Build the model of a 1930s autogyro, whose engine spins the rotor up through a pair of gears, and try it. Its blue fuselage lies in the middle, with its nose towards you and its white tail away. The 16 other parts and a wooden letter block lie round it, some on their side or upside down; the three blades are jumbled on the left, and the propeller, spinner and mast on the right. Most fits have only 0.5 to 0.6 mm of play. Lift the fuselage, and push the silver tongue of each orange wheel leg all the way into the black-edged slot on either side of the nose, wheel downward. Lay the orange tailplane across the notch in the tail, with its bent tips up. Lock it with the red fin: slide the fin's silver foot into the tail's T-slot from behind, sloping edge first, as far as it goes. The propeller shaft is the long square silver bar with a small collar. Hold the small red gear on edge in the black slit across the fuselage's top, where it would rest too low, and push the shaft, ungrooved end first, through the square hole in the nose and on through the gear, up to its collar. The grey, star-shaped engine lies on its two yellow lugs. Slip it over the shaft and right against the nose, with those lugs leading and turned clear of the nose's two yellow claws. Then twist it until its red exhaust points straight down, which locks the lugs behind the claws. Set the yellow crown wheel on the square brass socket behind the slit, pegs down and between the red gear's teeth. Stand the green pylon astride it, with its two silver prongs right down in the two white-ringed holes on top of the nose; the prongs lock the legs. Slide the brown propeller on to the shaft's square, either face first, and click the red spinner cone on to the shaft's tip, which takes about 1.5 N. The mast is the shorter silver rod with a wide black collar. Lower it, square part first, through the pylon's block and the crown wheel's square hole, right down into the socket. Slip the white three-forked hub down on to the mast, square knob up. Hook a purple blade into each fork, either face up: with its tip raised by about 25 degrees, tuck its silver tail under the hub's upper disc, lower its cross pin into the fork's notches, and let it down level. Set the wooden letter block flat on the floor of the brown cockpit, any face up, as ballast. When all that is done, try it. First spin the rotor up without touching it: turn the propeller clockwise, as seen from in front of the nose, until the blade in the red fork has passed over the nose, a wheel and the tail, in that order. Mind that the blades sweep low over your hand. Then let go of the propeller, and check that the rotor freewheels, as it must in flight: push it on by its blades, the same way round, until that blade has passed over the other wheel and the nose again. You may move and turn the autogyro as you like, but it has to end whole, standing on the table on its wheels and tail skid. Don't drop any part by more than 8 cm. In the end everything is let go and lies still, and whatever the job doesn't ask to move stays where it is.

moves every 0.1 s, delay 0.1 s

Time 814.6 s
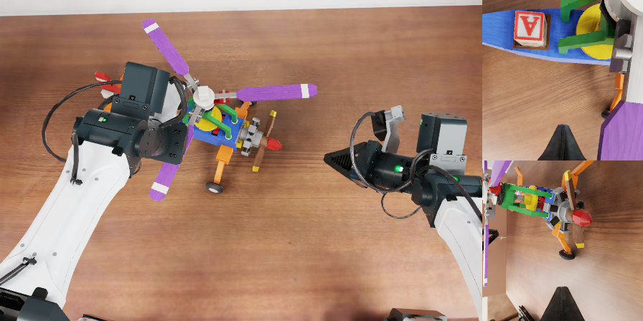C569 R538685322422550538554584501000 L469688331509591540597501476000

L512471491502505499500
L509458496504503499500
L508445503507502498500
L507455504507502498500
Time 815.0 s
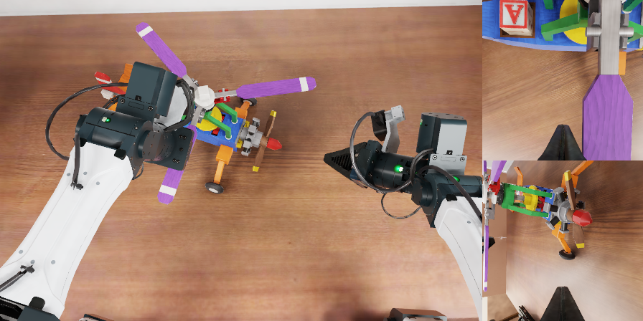C569 R538685322422550538554584501000 L470682328509593536596501473000

L506469504507501498500
L505481501505502499500
L505482500504502499500
L505482500504502499500
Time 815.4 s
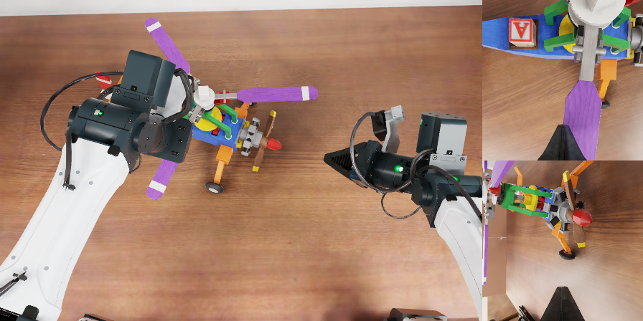C569 R538685322422550538554584501000 L471679329510592538596501473000

L505482500504502499500
L504485501504501499500
L502489500503501499500
L501494499
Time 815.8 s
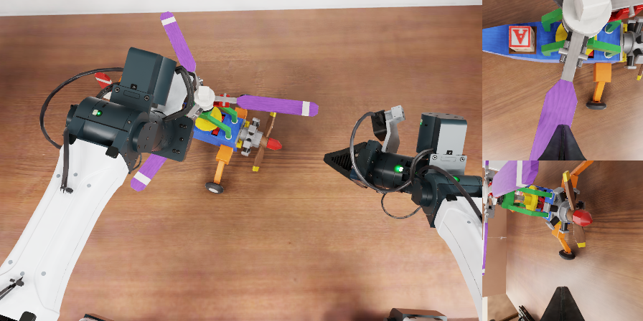C569 R538685322422550538554584501000 L472675329511591541596501472000

L500498499
hold
hold
hold
